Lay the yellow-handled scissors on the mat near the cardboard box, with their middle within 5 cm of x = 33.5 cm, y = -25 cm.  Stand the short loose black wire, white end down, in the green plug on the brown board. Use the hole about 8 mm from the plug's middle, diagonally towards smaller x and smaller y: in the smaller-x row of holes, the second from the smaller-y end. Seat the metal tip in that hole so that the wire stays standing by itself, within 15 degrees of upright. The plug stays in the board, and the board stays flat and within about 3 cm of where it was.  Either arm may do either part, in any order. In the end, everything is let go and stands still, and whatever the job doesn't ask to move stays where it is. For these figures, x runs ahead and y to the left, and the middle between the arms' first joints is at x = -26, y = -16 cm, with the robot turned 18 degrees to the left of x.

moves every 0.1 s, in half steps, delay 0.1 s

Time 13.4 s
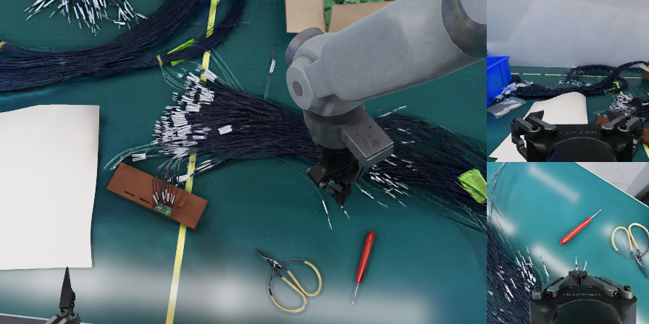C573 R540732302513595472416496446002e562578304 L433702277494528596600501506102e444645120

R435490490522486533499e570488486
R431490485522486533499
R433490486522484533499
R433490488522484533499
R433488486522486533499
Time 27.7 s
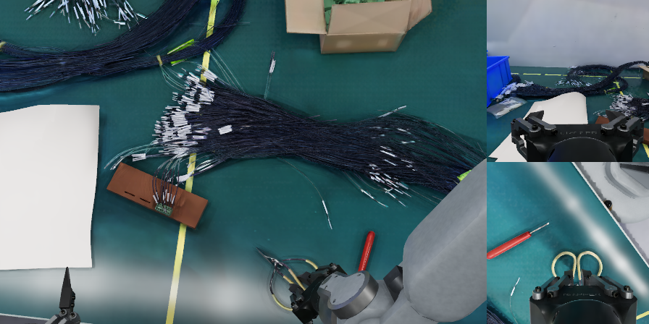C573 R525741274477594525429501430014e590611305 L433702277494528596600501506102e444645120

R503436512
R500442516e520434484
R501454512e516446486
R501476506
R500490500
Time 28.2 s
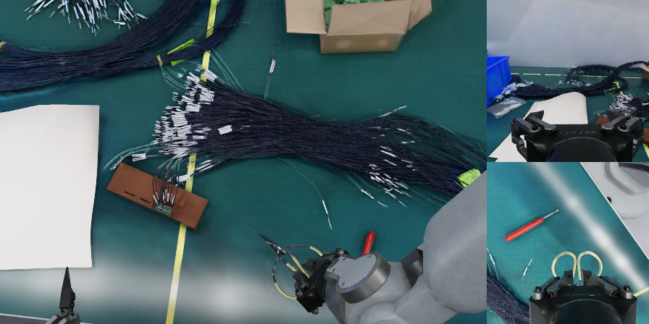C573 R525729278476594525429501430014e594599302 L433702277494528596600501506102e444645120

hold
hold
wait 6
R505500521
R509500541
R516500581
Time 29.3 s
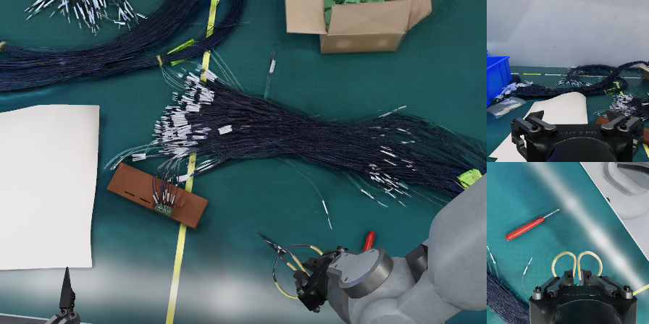C573 R526729280476594523429500429014e597595300 L433702277494528596600501506102e444645120

R520500601
R527498628
R529498639
R530496647
R530496647
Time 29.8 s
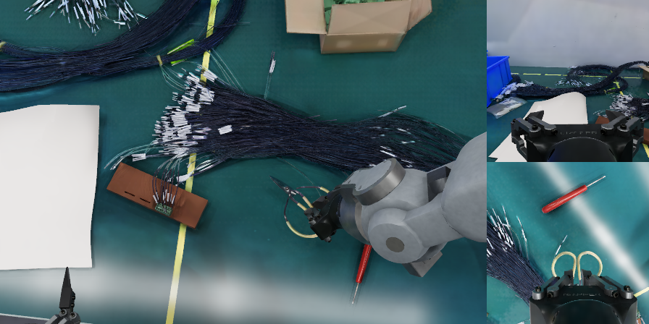C573 R531729307476594522430499429014e602586294 L433702277494528596600501506102e444645120

R532496645e507494493
R532496645e502502500
R528494647
R527496644
R526512634
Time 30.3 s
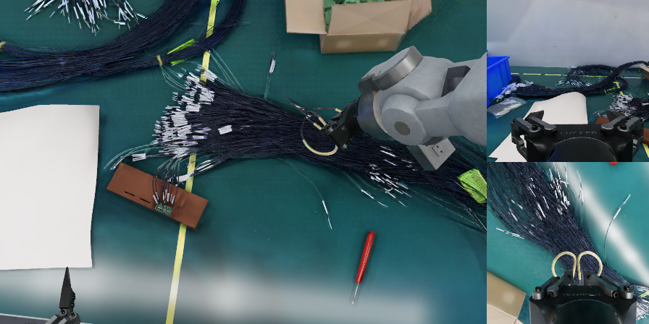C573 R538728340476594523429499429014e601586294 L433702277494528596600501506102e444645120

R527524628
R520548581
R511562542
R501558506
R498538504
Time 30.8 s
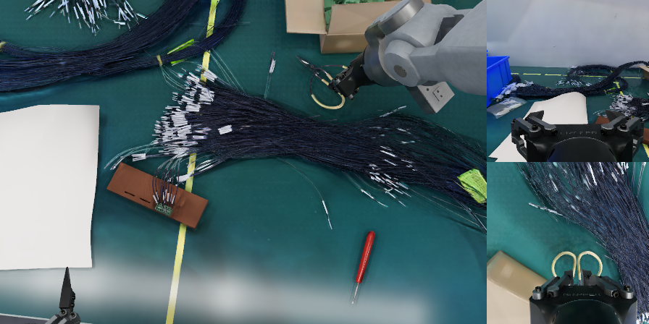C573 R542740356477594524429500430014e595593300 L433702277494528596600501506102e444645120

R495522505
R496520503
R498512504
R496504501
R496500503
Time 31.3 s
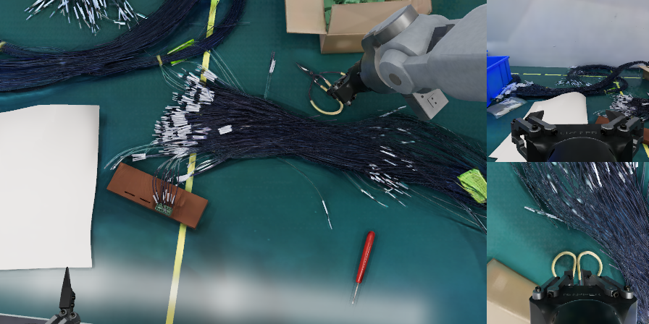C573 R542743356477594524429500430014e594597302 L433702277494528596600501506102e444645120

R496500503
R496500501
R496500501
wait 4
R500500500500500500518
R500500500500500500518
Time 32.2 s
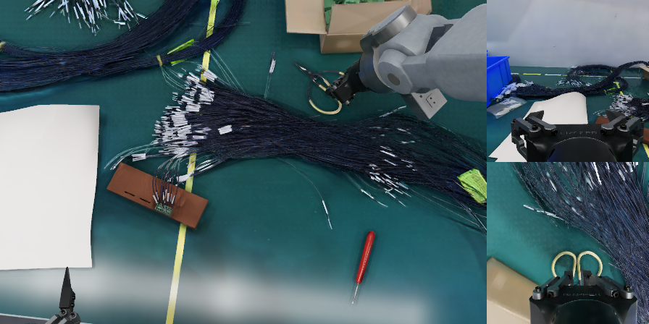C573 R541743357477594524429500430015e594597302 L433702277494528596600501506102e444645120

R500500500500500500514
hold
hold
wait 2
R500476500
R500454498
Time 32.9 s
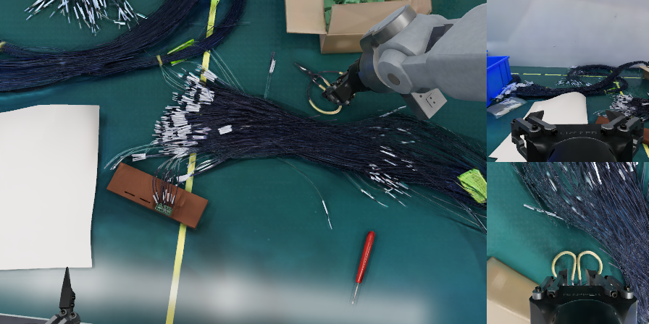C573 R541742356477594524429500430030e595595301 L433702277494528596600501506102e444645120

R499428490
R501420476
R499434474
R499456478
R502482484
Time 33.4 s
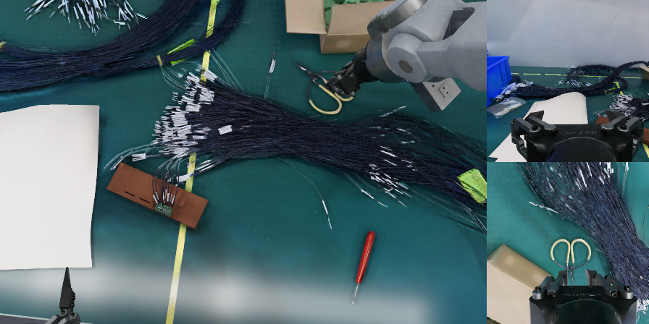C573 R540727353476594525429501430030e599586296 L433702277494528596600501506102e444645120

R503494494
R504500499
R504500499
R504500499
R504500499
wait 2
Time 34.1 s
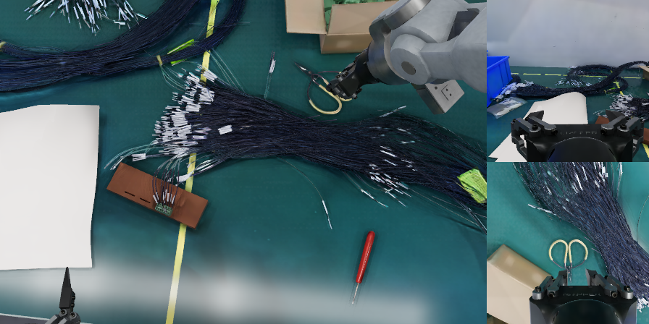C573 R541726352476594524429500430030e600584295 L433702277494528596600501506102e444645120

hold
hold
hold
hold
hold
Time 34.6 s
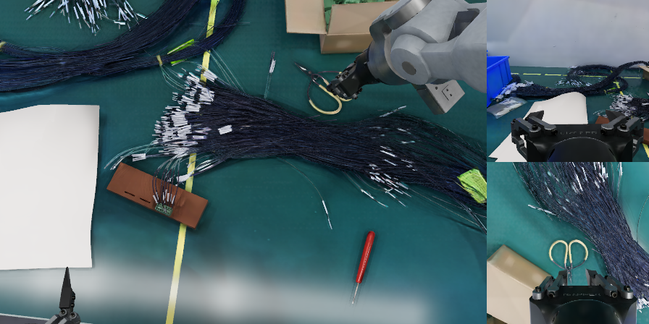C573 R541726352476594524429500430030e600584295 L433702277494528596600501506102e444645120

hold
hold
hold
hold
hold
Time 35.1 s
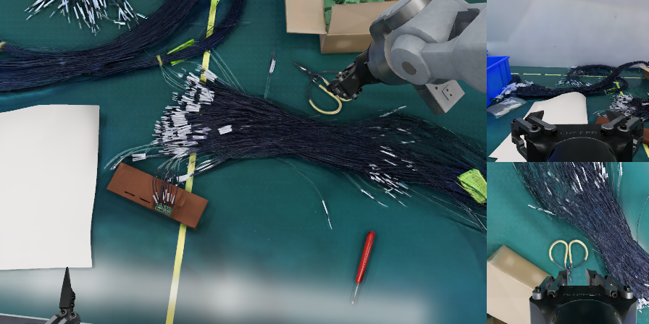C573 R541726352476594524429500430030e600584295 L433702277494528596600501506102e444645120

hold
hold
hold
hold
hold
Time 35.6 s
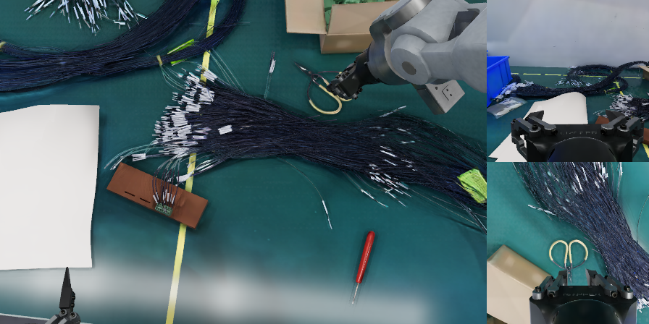C573 R541726352476594524429500430030e600584295 L433702277494528596600501506102e444645120

done
